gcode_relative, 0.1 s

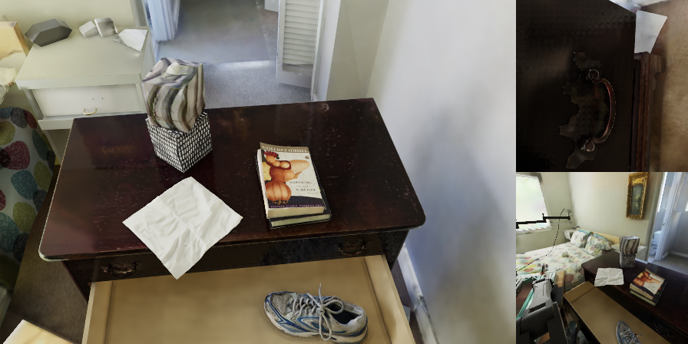R 246 -343 -210, 78 -1 -62, -57 -39 -72, 60. Camera -102 -276 860, 62 26 -74, 39 -92 0

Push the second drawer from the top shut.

G91 G1 X5.1 Y2.2 Z1.3 A-0.1 B0.0 C-0.2 S59.5
